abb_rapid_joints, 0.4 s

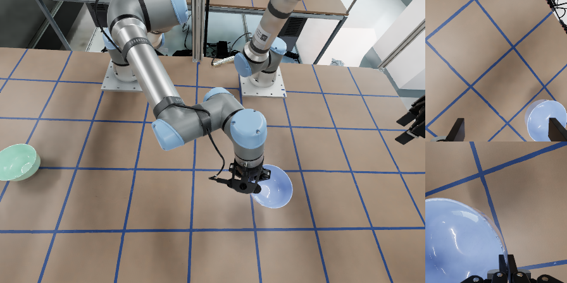R joints 119 -44 52 -108 -81 47, 653 187 177, 7 23 -97, -28 -93 -24, 4. L joints -58 -102 -66 -97 76 -18, 607 520 424, 18 -16 -97, 73 -64 24, 87. Camera 861 7 820, -48 8 -87, 2 100 8
T_ROB_R: MoveAbsJ [119.2,-44.3,52.1,-108.4,-80.8,46.5], vmax, fine, tool0;
T_ROB_R: g_MoveTo 3.8;
T_ROB_L: MoveAbsJ [-57.9,-101.8,-66.3,-97.1,76.4,-17.8], vmax, fine, tool0;
T_ROB_L: g_MoveTo 87.3;

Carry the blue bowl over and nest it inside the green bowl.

T_ROB_R: MoveAbsJ [104.4,-51.2,63.0,-112.3,-80.3,45.1], vmax, fine, tool0;
T_ROB_R: g_MoveTo 0.0;
T_ROB_L: g_MoveTo 87.2;
